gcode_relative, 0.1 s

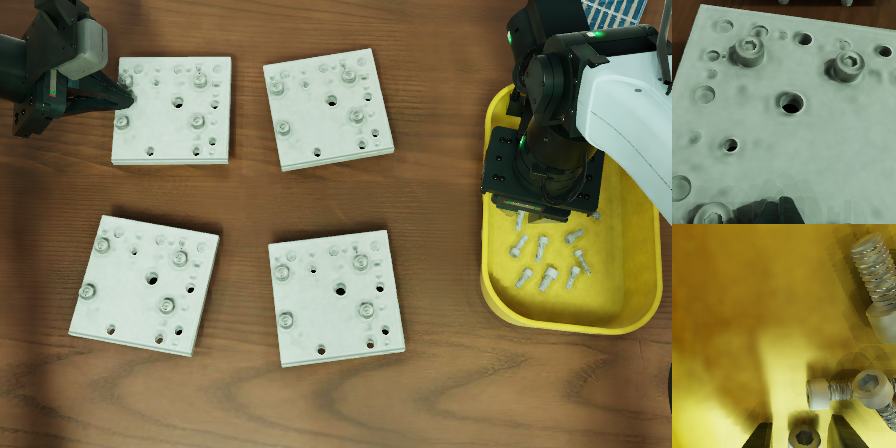R 384 -197 17, -10 0 -100, -24 -97 2, 18. L 481 210 48, 5 -77 -63, -99 -11 5, 0. Camera 142 4 712, 30 -2 -95, 0 -100 2

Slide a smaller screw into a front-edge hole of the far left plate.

T1 G91 G1 X0.5 Y-0.2 Z0.0 A-0.1 B-0.2 C0.0 S6.5
